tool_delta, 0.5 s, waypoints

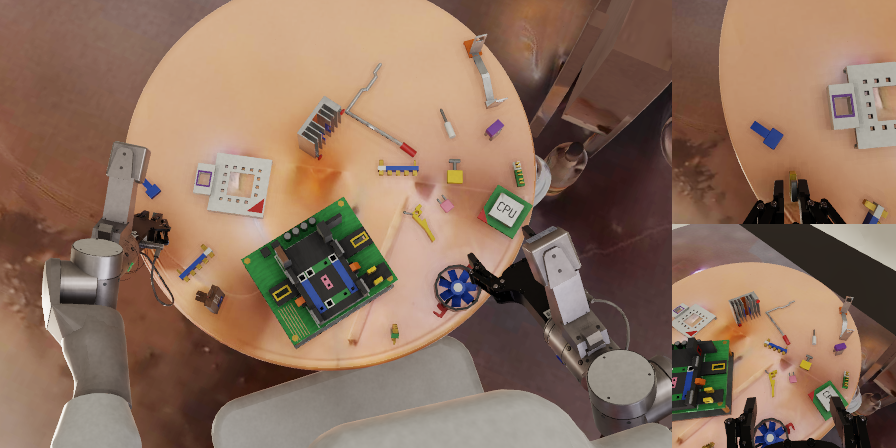R 208 1070 220, -36 59 72, 89 -1 45, 70. L -275 1266 306, 10 87 49, 98 0 -20, 13. Camera 1304, 0 97 23, 100 0 0

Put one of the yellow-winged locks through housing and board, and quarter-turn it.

L502501504500500500499
